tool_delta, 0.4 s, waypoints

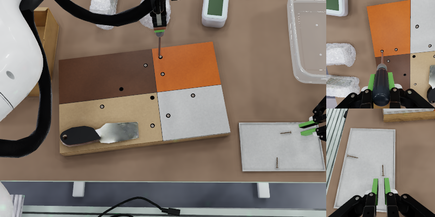R 341 812 232, -64 76 -5, -8 0 100, 15. L -30 647 446, -1 100 0, 10 0 -100, 27. Camera 856, -3 94 34, 100 3 0

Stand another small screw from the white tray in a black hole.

R494505497500524499501 L499501500500500413473
